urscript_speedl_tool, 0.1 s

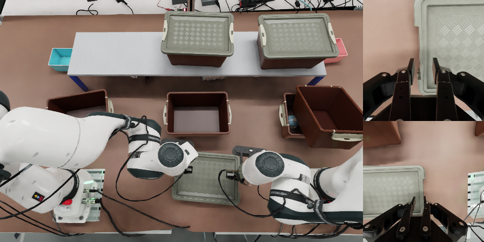R 216 938 66, -1 100 -3, 99 1 -12, 28. L -46 937 97, 0 100 -2, 99 0 -11, 30. Camera 1036, -2 95 32, 100 3 0

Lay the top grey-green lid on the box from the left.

speedl(in_tool([0.000, 0.000, 0.000, -0.05, 0.02, 0.00]), a=5) # right
rq_move(175) # right
speedl(in_tool([0.000, 0.000, 0.000, 0.00, 0.02, 0.00]), a=5) # left
rq_move(169) # left
